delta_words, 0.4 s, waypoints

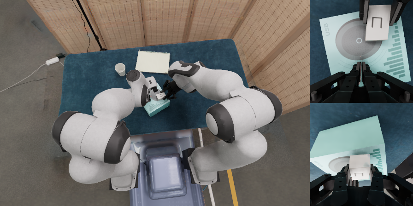R 45 1017 415, -61 77 -18, 28 0 -96, 34. L -56 1026 407, 17 98 6, 36 -1 -93, 3. Camera 1146, -1 94 33, 100 1 0

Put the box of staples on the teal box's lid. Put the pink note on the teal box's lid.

R left 4 down 2 away 4 tipaway 0 close 34 L right 2 down 2 tipaway 0 close 2
